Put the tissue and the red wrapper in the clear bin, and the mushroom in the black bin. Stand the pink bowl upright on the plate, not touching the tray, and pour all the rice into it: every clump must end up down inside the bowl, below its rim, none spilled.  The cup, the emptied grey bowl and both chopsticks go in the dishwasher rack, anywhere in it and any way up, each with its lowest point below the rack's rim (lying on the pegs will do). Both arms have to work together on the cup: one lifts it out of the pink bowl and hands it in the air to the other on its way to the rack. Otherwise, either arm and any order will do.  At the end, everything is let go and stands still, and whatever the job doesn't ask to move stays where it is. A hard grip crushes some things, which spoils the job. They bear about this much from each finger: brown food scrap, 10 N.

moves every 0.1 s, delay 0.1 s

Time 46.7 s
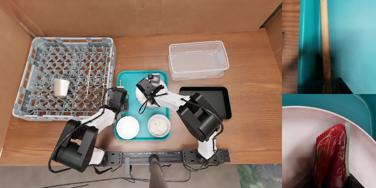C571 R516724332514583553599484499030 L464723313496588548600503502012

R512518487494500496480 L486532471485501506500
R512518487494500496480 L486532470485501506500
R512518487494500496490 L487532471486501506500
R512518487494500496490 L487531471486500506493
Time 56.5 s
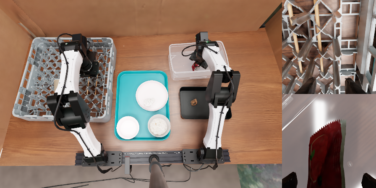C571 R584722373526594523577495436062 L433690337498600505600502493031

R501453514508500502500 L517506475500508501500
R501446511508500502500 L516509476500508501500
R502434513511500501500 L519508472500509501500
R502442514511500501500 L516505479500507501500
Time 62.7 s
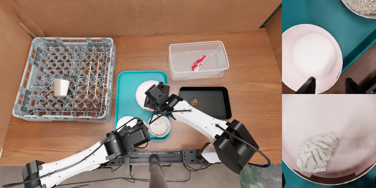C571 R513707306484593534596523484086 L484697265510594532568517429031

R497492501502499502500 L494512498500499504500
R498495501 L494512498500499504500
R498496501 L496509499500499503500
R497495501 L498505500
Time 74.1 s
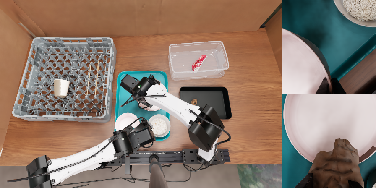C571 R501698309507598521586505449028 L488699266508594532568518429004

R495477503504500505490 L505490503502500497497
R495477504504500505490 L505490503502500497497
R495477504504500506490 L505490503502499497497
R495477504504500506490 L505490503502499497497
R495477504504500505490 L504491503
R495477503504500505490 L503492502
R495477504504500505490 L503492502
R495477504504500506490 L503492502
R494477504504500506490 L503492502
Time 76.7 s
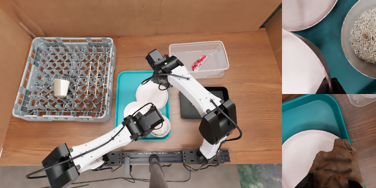C571 R523690331505597525595503469028 L499700282508594534570519431004

R518473524505488503490 L515506525
R517478523504487502490 L515506525
R519482526503486501490 L518507529499502501497
R524482533504485502490 L522508536
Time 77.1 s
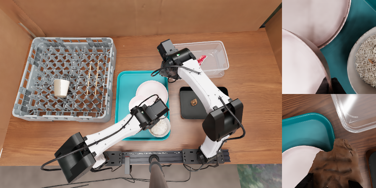C571 R531685339503596528597504478028 L505702291507594533569520431004

R519488525502488501490 L515508526
R518491524502487501490 L513508523
R519490528502486501490 L514508524
R524489532503485501490 L517510529500501501497
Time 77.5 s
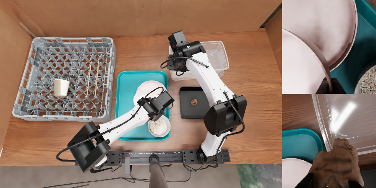C571 R539684347502595530599503487028 L510704299506594533569520430004

R520490525503488501490 L511509522
R519491524503488501490 L508512517
R520489528503487502490 L506514516
R524490533503485502490 L506518517
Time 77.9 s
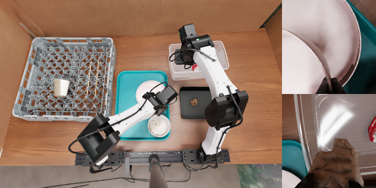C571 R547684355501595531600501496028 L515707305506594533568521430004

R520491525503488501490 L503515513
R519495524503487501490 L501517510
R520496526503486501490 L502519509
R522499531504485501490 L501524508
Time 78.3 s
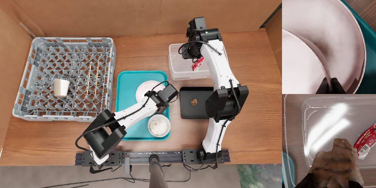C571 R555684364500595532600499505028 L517711309506594534569521430004

R520514523503489502490 L497527504498501502497
R510525514502491502490 L494527501497501503497
R501533506501493503490 L492528499497501503497
R499526500499494503490 L490525497497500503497
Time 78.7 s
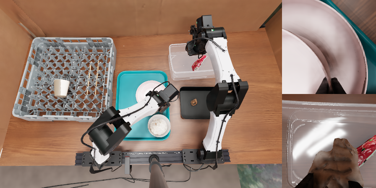C571 R562691372498594535599497512028 L519715311508593535569521430004

R498527498499496503490 L489523496496500503497
R497529501501496503490 L489521497497500503497
R497533498500497503490 L490522497497500503497
R497535497499497503490 L489522496496500503525
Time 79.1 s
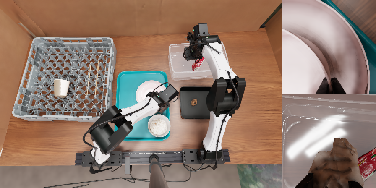C571 R562703372498594534599497514028 L519717311508593536569521430004

R497536498500498503490 L488522495495500504525
R498526498499498503490 L488521494495500504516
R498525496498498503490 L489517495496500503500
R498523500500498503490 L490516495496501503500
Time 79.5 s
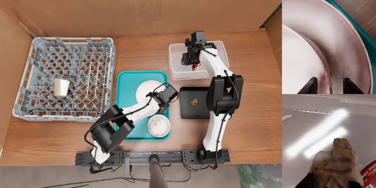C571 R562713371498594534599497515028 L519719311507593536569521430027

R498520500500498503490 L490500495496501503500
R498519498498498503490 L490485495496500503500
R498512499499498503490 L493483498497500501500
R498505501500498503540 L502467505501500497500
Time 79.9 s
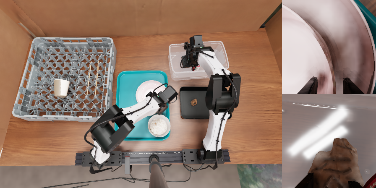C571 R562720370498594534599497515028 L516719309502595531567522429027

R498501501500498503540 L503456506502500496500
R498501501500498503531 L503449506502500496500
R498501501500498503500 L504459506502500495500
R498501501500498503500 L499465498503499490500
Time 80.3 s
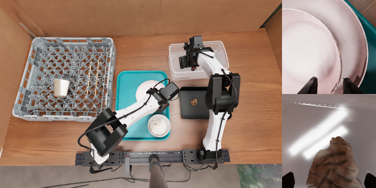C571 R562720370498594534599497515067 L516709309502595531567522429027

R498501501500498503500 L492468487503498486500
R498501501500498503500 L485479475504497481500
R497500501500498503500 L483492470504496478500
R498485501 L479506464502496478500
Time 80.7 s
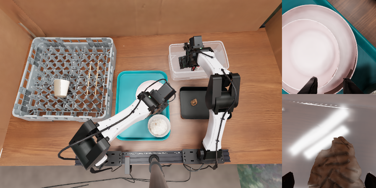C571 R562720370496594534599498516068 L515696306518590541571517432027

R500469501 L479513462500497479500
R501468504 L485511472498498486500
R501453513506500501500 L489509476498498488500
R501443511506500501500 L491509477499498487500
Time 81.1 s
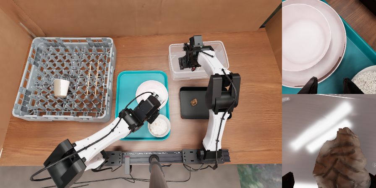C571 R561720368495596529599500517068 L509697298534582546575506434027

R501434512507500501500 L487510473500498486500
R501442513509500501500 L490508480499499490500
R502442513510500501500 L492509481498500491500
R502444509508500501500 L494509482498500491500
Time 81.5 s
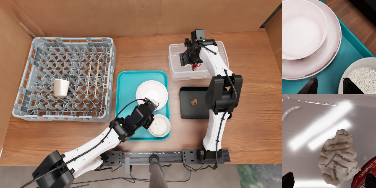C571 R561710369495596527599501517068 L506697292544574550578497437027

R502442509508500501500 L493510480499500491500
R502444510509501501500 L494509482499500492500
R502450509509501501500 L494509484498500494500
R502458507508501501500 L496509488497500497500
